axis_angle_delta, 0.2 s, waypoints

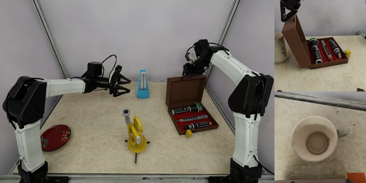R 532 -310 218, 56 11 -82, 18 -98 0, 53. L 385 55 235, -3 -99 -15, -100 2 0, 73. Camera -170 7 659, 77 0 -64, 0 -100 0

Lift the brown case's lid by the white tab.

right position: -0.2 -0.1 2.5; rotation: 0.11 -0.99 0.02 2.6; gripper: 5.4
left rotation: -0.08 0.74 -0.67 0.1; gripper: 7.4
